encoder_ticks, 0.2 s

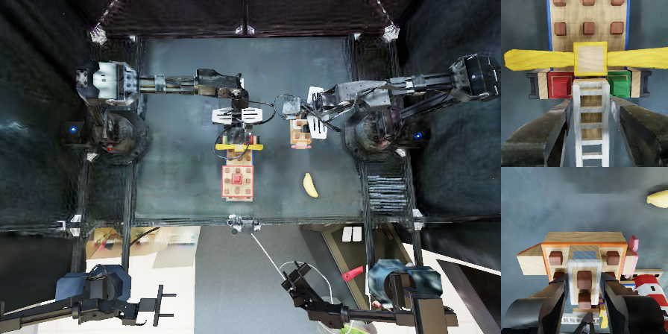R joints 3 -23 31 -2 66 6, -17 -177 190, 1 27 -96, -100 3 0, 31. L joints 5 19 -5 -19 78 98, -25 24 131, -31 0 -95, -1 100 0, 31. Camera -310 -5 1035, 19 -1 -98, -1 -100 1
2087,1782,2400,2031,2795,2117,31,2109,2265,1989,1835,2932,3160,31

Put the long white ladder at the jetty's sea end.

2085,1779,2392,2036,2784,2114,19,2097,2255,1989,1849,2938,3146,19
